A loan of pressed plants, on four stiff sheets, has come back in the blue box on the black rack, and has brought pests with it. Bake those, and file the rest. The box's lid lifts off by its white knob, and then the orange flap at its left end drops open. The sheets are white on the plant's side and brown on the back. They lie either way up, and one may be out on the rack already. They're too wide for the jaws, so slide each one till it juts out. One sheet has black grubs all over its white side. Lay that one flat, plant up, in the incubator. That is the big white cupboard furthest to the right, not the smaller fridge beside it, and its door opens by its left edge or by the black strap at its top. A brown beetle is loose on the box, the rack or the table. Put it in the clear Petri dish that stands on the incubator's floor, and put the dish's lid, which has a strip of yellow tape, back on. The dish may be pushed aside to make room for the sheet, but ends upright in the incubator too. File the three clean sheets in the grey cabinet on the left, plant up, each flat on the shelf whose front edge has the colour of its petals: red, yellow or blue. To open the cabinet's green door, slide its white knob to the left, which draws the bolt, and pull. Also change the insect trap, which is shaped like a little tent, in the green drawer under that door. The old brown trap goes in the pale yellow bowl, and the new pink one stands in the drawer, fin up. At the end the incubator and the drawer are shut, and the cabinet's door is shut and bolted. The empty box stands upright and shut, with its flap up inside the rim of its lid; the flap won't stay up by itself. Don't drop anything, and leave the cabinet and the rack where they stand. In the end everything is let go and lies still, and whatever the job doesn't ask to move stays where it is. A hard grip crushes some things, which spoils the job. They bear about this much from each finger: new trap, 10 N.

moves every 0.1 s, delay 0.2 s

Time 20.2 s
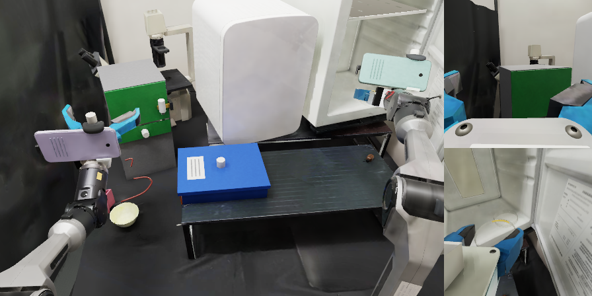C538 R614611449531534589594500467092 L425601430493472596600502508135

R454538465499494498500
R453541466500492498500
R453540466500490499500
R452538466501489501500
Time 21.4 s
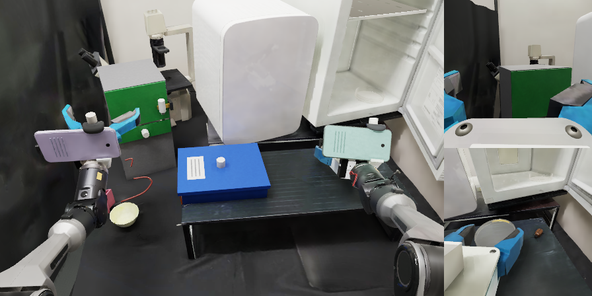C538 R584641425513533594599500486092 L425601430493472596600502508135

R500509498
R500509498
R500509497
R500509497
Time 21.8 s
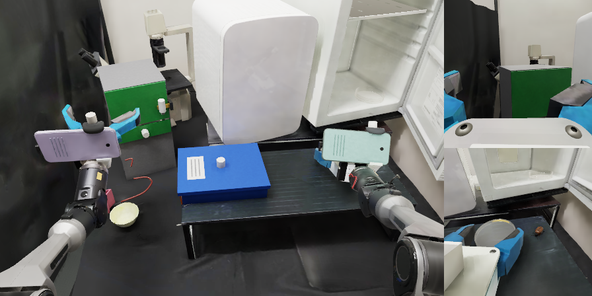C538 R584641426513532594599501486092 L425601430493472596600502508135

R500508498
R500506499
R500503499
hold
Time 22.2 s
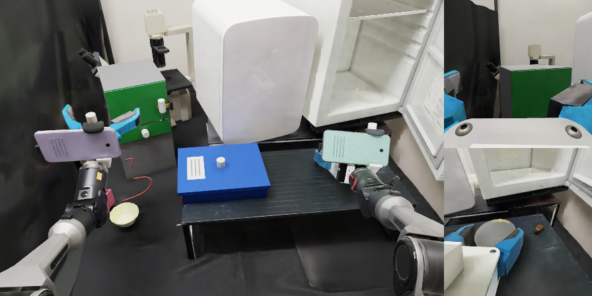C538 R584643425513534593599501486092 L425601430493472596600502508135

hold
hold
R500500500500500500514
R500500500500500500514
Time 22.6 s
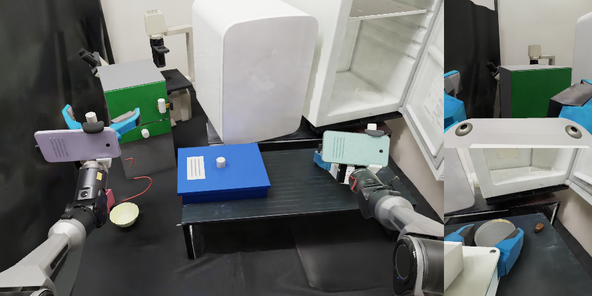C538 R584644425513534593599501486092 L425601430493472596600502508135

R500500500500500500508
hold
hold
hold
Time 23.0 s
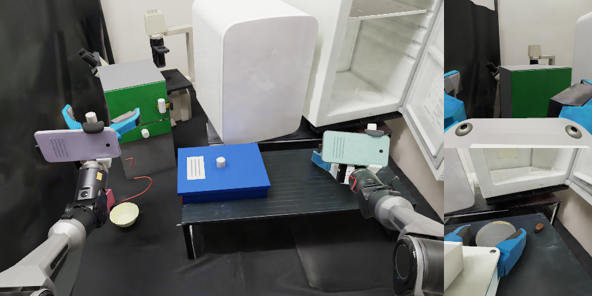C538 R584644425513534593599501486105 L425601430493472596600502508135

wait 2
R499488499
R499475499
R503467500500501499500
R507462501500503499500
R527472501497509498500
R546483500494514498500
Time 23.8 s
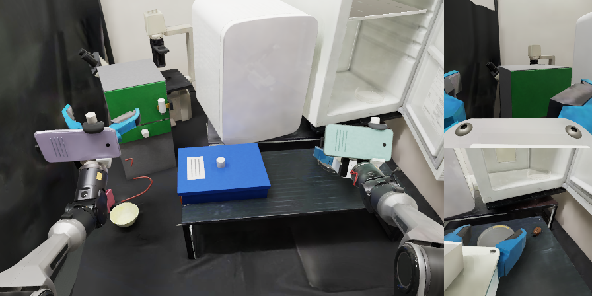C538 R586637425515535592599500483105 L425601430493472596600502508135

R560495496488517499500
R566506492483519501500
R548514488477511507500
R528517486474504513500
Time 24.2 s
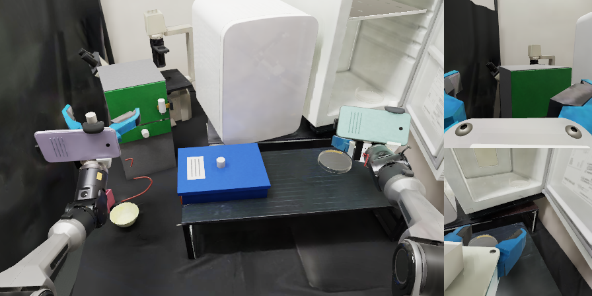C538 R603632425531543585594496467105 L425601430493472596600502508135

R506513490482498511500
R494508494491497507500
R495504497496498503500
R498501499
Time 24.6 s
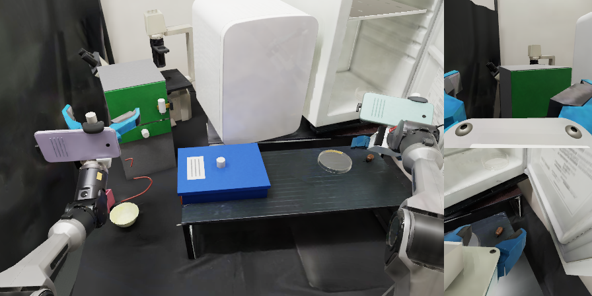C538 R609636421528563572593500464105 L425601430493472596600502508135

hold
R499498500
hold
hold
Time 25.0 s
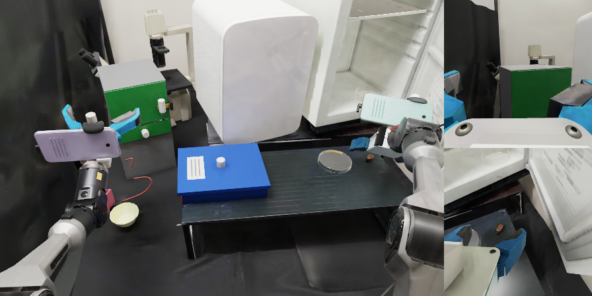C538 R609636421527564572593500464105 L425601430493472596600502508135

hold
hold
hold
R500504506500500500460
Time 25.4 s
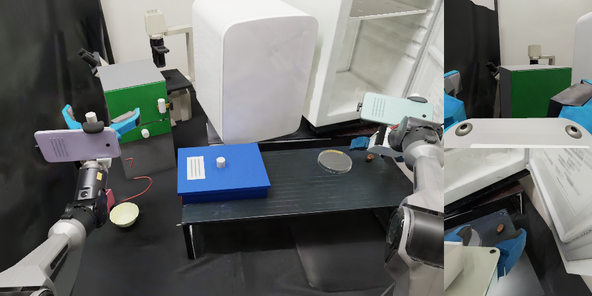C538 R609636421527565571593500464105 L425601430493472596600502508135

R501508511500500500460
R501511515501499500462
R502510517502499499481
R502510517502499499493
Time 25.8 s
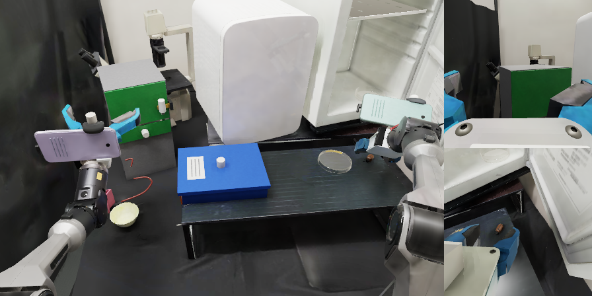C538 R610639422527566570593501464059 L425601430493472596600502508135

R501513516
R500514512
R499514509
R498509505
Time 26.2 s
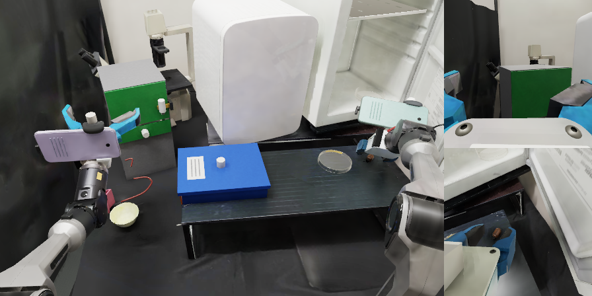C538 R612643427527565571593501464053 L425601430493472596600502508135

R498506503
R497503502
R497503501
R497503501
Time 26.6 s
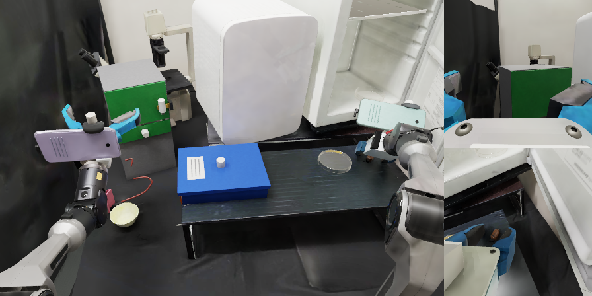C538 R612645428527564572593501464053 L425601430493472596600502508135

R497503501
R497503500
R498503499
R499503499
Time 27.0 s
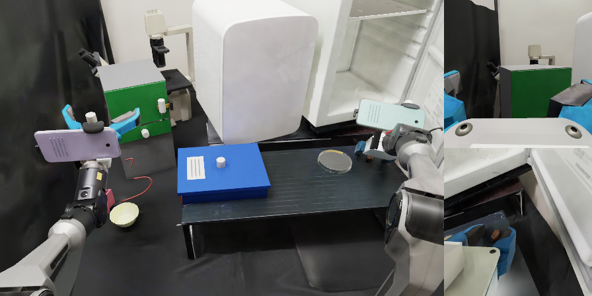C538 R612645429527564572593501464053 L425601430493472596600502508135

R499503498
R499503498
R499503498
R499503498
R499503498
R499503498
R499503499
R499502499
R499502499
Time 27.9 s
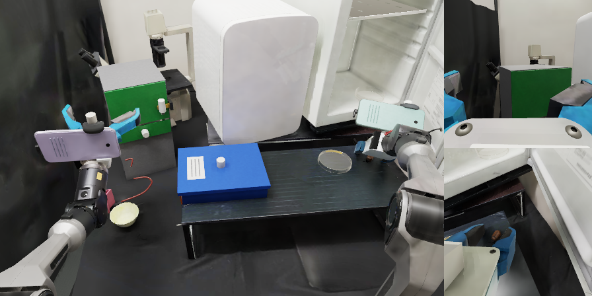C538 R611645429527563572593501464053 L425601430493472596600502508135

R499502499
R499502499
R499502499
R499502499
R499502499
R499502499
R499502499
R499502499499500500495
R499501499499500500495
R500502499499500500492
R501501499499500500492
R502501498499500500492
R502501498500500499492
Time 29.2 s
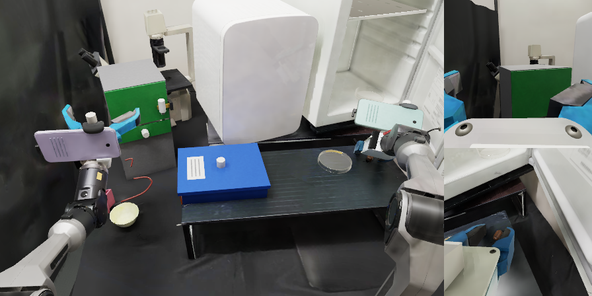C538 R610645429526564573594502465042 L425601430493472596600502508135

R503501499500500499492
R503501499500500499492
R504501499500500499492
R503501499500501500492
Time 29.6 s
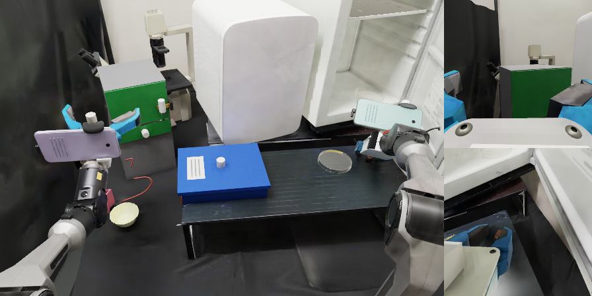C538 R610645429526564572594501465031 L425601430493472596600502508135

R503501500500501500492
R503501500500501500492
R502500500500501500492
R502500500500501500492
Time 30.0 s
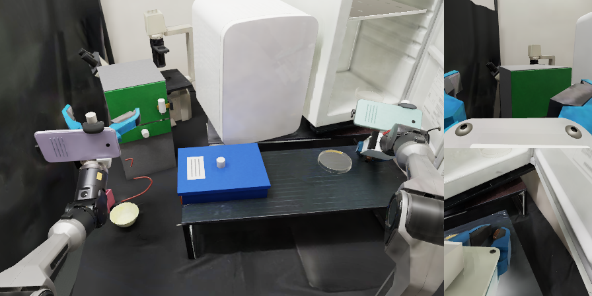C538 R610645429526564572594501466019 L425601430493472596600502508135

R501500501500500500493
R501500501500500500495
R501500501500500500495
R501500501500500500506
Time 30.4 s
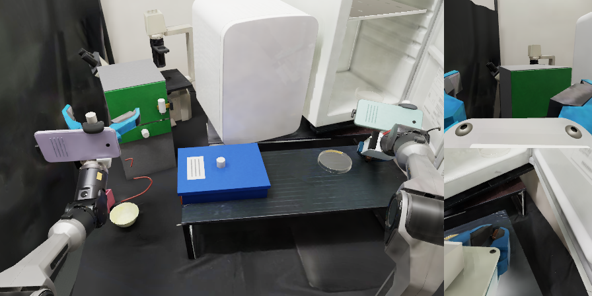C538 R610645429526564572594501465016 L425601430493472596600502508135

hold
hold
hold
hold
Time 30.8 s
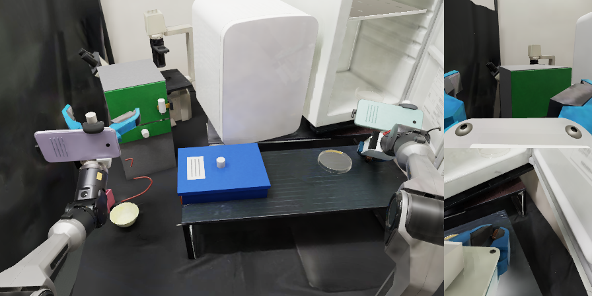C538 R611645428527564572594501465016 L425601430493472596600502508135

hold
R499486501
R499472501
R498458503504500499500
R498443508509500497500
R497425518519499495500
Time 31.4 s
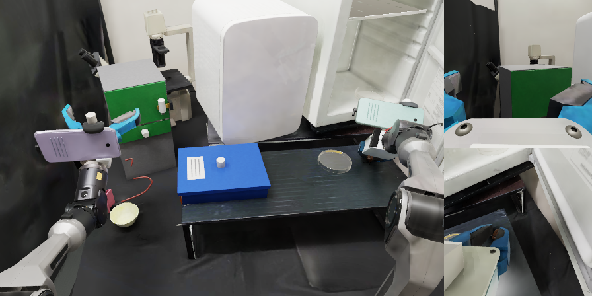C538 R611644427525568569594500466016 L425601430493472596600502508135

R495411524527499493500
R495409529529498492500
R496411534529498492500
R499427542524498494500
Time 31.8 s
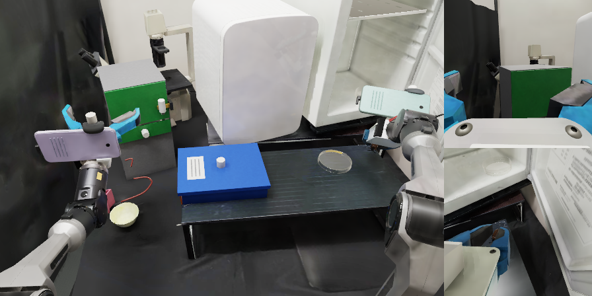C538 R612629432529556577594499466016 L425601430493472596600502508135

R503436549520499496500
R508450558515499498500
R511461563512500499500
R512466565510500499500
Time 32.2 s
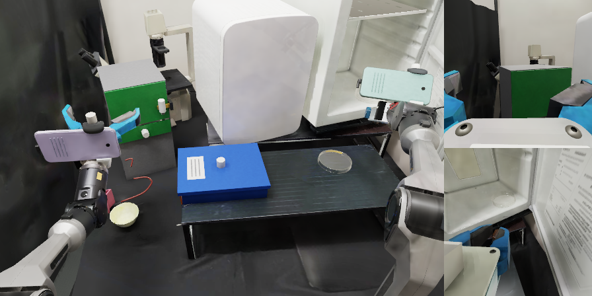C538 R615618446530544585594498467016 L425601430493472596600502508135

R511468564509500500500
R505468542508499499500
R498467521508499500500
R492465507509499499500
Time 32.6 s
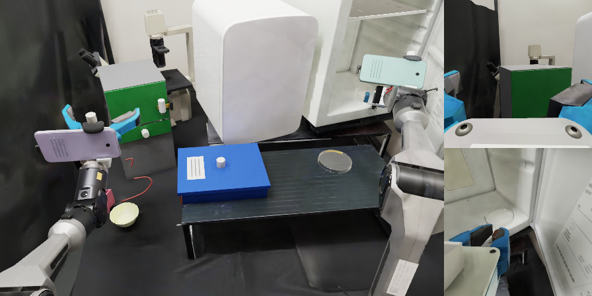C538 R622619466531543585594499467016 L425601430493472596600502508135

R491462504509499499500
R491462504509499499500
R492462504509499499500
R493466503509500499500
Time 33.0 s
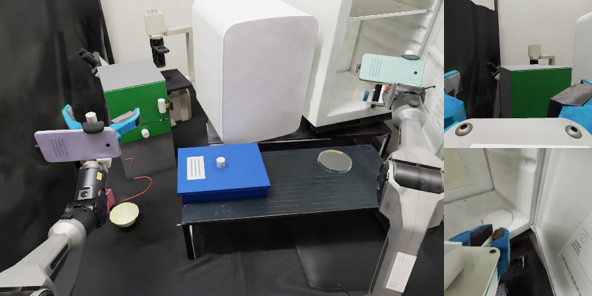C538 R623620467530543585594499467016 L425601430493472596600502508135

R494473502507500499500
R497483501505500500500
R500496500
R501503500
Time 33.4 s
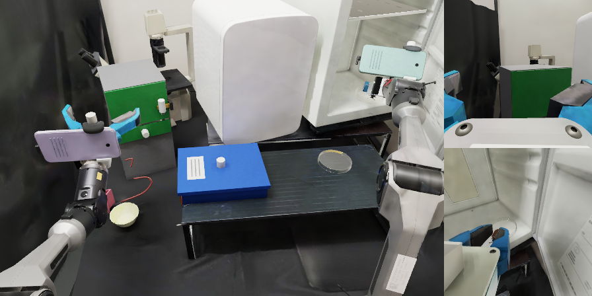C538 R620610468530535588595500467016 L425601430493472596600502508135

R501504500
R501504500
R501504500
R501504500
R501504500
R501503500
hold
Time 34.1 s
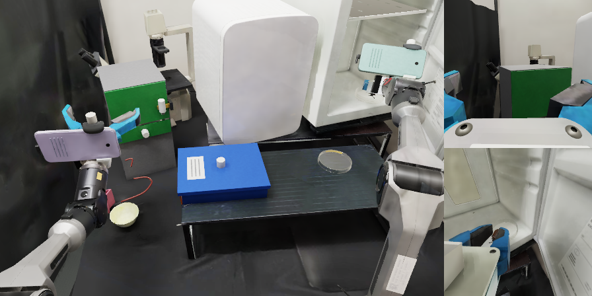C538 R620610468530535588595500467016 L425601430493472596600502508135

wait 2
R504503510
R507504521
R510506529
R510509530
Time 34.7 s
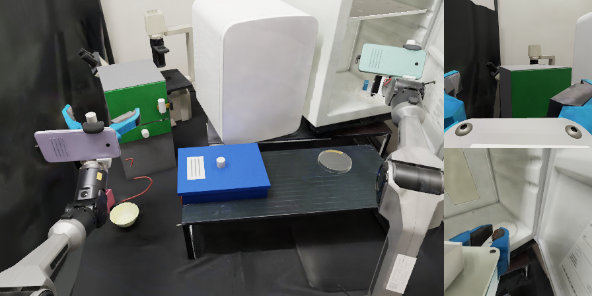C538 R621611471530534589595501467016 L425601430493472596600502508135

R508511524
R507512518
R504513511
R503513506
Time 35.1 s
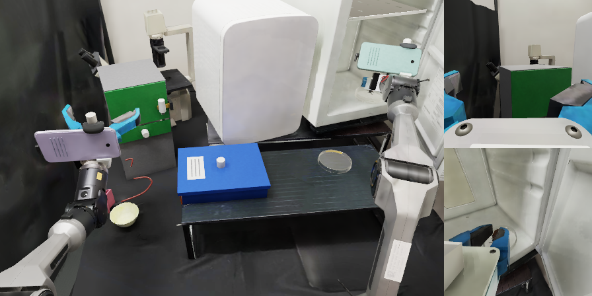C538 R624614480530535589595501468016 L425601430493472596600502508135

R502513504
R502512504
R502509503
R501507501
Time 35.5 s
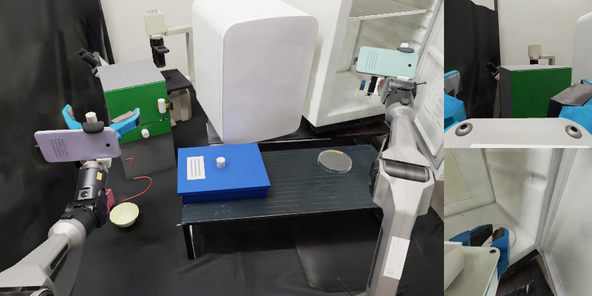C538 R625618482530536589595501468016 L425601430493472596600502508135

R501504501
R501502500
R500502500
R500502500
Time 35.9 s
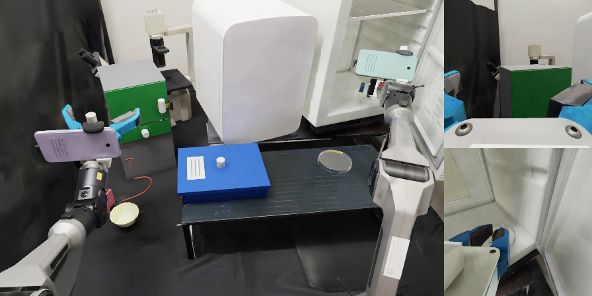C538 R625619482530535589595501468016 L425601430493472596600502508135

R500502499
R500502500
R500502500
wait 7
R500501500499500500514
R500501500499500500514
R500501500500500500508
hold
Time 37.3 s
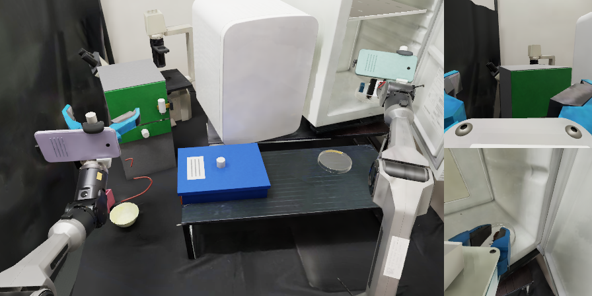C538 R625620482530536588595501467029 L425601430493472596600502508135

hold
hold
hold
hold
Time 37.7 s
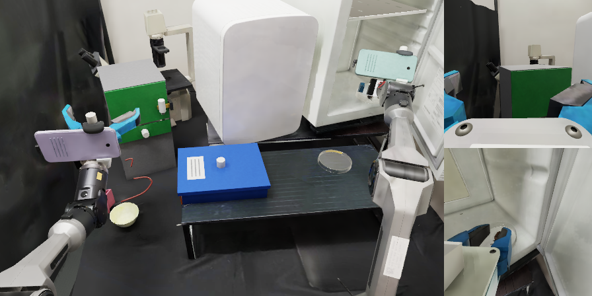C538 R625620483530536588595501467029 L425601430493472596600502508135

R499489497
R498478495
R495474487
R494471480
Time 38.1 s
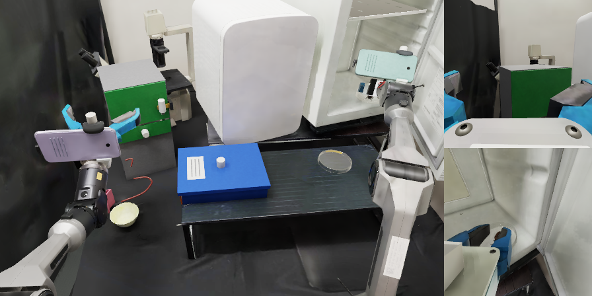C538 R625619482530537588595501468029 L425601430493472596600502508135

R491475471
R489478465
R493482476
R497483489503500498500
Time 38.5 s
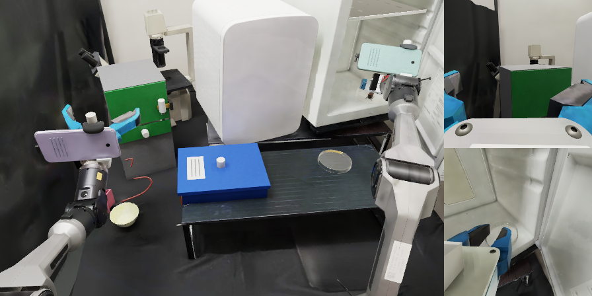C538 R622614473530539587595501467029 L425601430493472596600502508135

R500486498503500498500
R501489500
R500490500
R500489500
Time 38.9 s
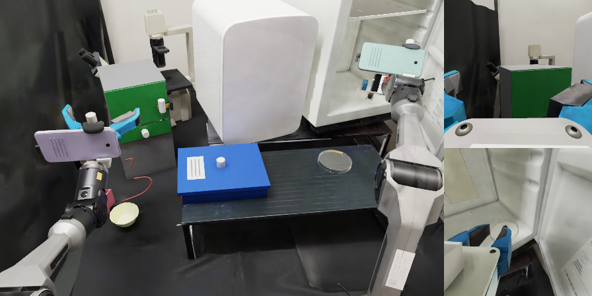C538 R621612470530538588594501467029 L425601430493472596600502508135

R500490500
R500492500
R500495501
R500497501
R500498501
